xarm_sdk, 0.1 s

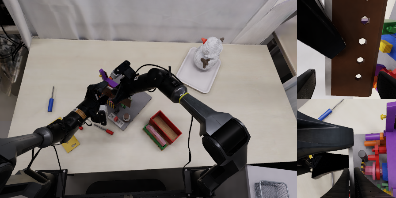R 324 53 204, 15 65 -75, 81 -51 -29, 5. L 330 96 182, 81 -52 -28, -30 5 -95, 73. Camera -3 0 859, 41 -11 -91, -2 -99 11
right.set_servo_cartesian([323.7, 53.2, 203.7, -158.8, -36.9, 44.6])
right.set_gripper_position(41)
left.set_servo_cartesian([330.0, 95.8, 182.4, -106.2, -6.7, -120.8])
left.set_gripper_position(624)

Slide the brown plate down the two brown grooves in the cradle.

right.set_servo_cartesian([324.4, 53.6, 205.4, -158.9, -37.2, 44.6])
right.set_gripper_position(0)
left.set_servo_cartesian([329.9, 95.9, 181.8, -106.2, -7.0, -120.8])
left.set_gripper_position(636)
